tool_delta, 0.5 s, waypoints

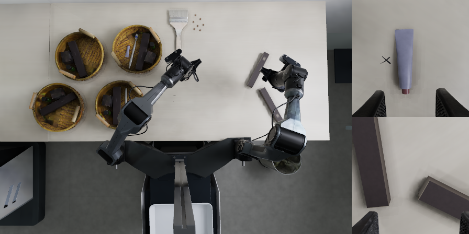R 414 1022 199, 2 100 7, 82 3 -57, 56. L 37 1076 253, 9 99 11, 83 -14 54, 35. Camera 1146, -1 100 4, 100 1 0

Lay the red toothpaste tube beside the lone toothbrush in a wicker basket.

R500500500500500500499 L494499544508498500501
